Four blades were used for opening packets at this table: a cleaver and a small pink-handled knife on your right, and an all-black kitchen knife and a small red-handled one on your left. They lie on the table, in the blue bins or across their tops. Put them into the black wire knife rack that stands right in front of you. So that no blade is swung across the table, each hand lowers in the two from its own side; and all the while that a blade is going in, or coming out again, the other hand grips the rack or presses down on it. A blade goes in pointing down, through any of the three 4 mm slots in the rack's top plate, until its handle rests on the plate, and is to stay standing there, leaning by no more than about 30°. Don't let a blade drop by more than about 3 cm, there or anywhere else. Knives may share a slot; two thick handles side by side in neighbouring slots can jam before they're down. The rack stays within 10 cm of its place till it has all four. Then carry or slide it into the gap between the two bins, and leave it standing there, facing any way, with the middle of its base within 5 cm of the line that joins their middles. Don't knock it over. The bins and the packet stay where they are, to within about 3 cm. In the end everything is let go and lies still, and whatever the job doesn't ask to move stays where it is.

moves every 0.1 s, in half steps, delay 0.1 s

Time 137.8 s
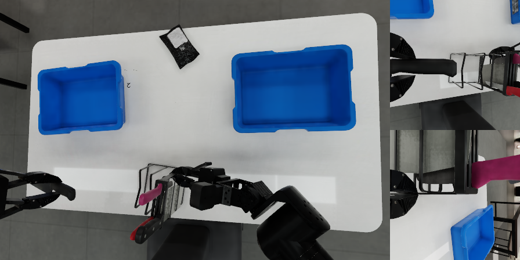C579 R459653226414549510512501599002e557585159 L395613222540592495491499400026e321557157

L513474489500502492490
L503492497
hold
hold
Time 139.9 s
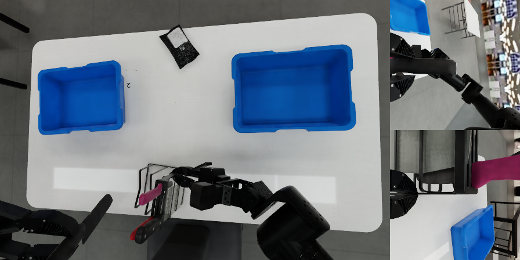C579 R459653226414549510512501599002e557585159 L443571212596526490487511401026e335583154

L532482495498504481490
L526486496499502485490
L521496497499500485490
L517504498499500485490
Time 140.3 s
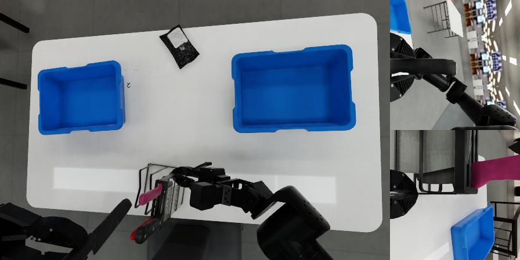C579 R459653226414549510512501599002e557585159 L448568212598516489487512402026e339588154

L515510497497502487490
L513510497496502489490
L513508497498500489490
L513508499498500489490
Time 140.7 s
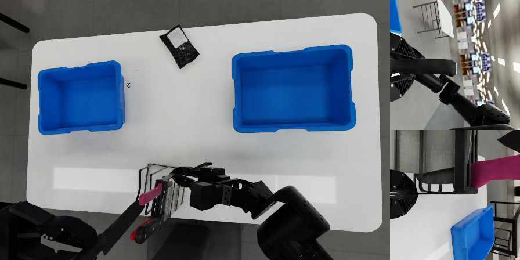C579 R459653226414549510512501599002e557585159 L451569211599506488488513402026e343592152

L511506498498500491490
L506504499
hold
hold
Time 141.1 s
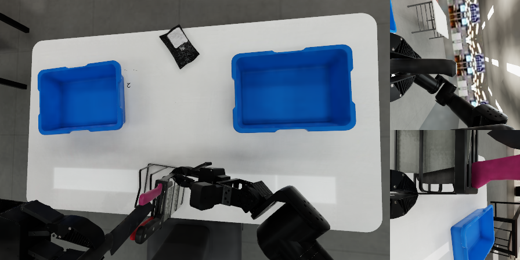C579 R459653226414549510512501599002e557585159 L452570211599503488488512401026e345594150

hold
L500506500
L500512502
L500512502
L500510500
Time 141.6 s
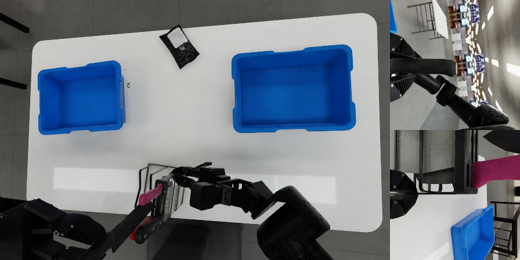C579 R459653226414549510512501599002e557585159 L452572211599503488488513401026e346594150

L500510500
L500512500
L500510500
L500512498
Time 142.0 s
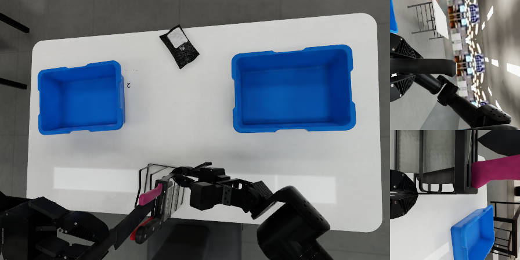C579 R459653226414549510512501599002e557585159 L452573211599502488488513402026e346595149

L500500500
L500500500500500500490
hold
hold
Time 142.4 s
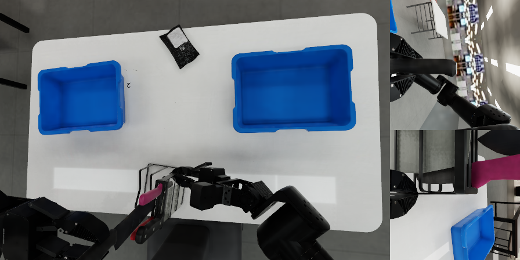C579 R459653226414549510512501599002e557585159 L452573211599502488488513402026e346595149

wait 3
L498502500
L496504501
L494506501
L496508501
